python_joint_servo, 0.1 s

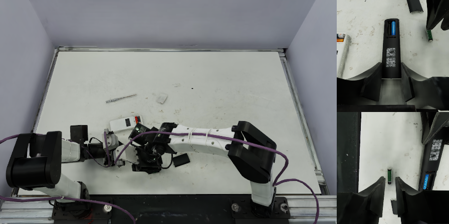R joints 66 110 78 -37 -17 -32, 133 82 52, -14 43 -89, 98 21 -5, 19. L joints 4 89 15 9 70 61, 205 173 19, 21 -93 -31, -97 -23 2, 40. Camera -164 12 939, 51 0 -86, -1 -100 0
right.servo_j([1.147, 1.928, 1.353, -0.641, -0.304, -0.556])
right.gripper.move(0.019)
left.servo_j([0.069, 1.550, 0.262, 0.151, 1.221, 1.072])
left.gripper.move(0.040)

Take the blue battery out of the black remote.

right.servo_j([0.941, 2.129, 1.817, -1.132, -0.543, -0.726])
left.gripper.move(0.000)
